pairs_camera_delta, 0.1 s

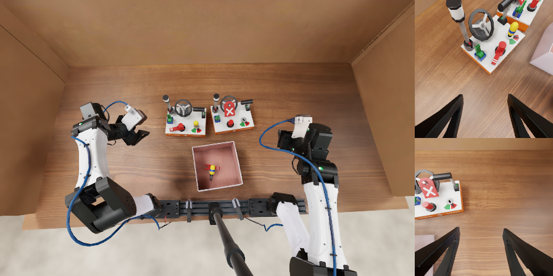R 306 -20 724, 3 -45 89, 100 4 -1, 60. L -263 -39 773, 48 -14 87, 66 71 -24, 59. Camera 899, 0 -31 -95

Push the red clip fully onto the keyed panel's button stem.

R: position x=+0 y=+0 z=+0 rotation rx=+0.1 ry=+0.0 rz=+0.0 grip=+1 | L: position x=-15 y=+3 z=+6 rotation rx=-2.0 ry=-3.9 rz=-0.5 grip=+1
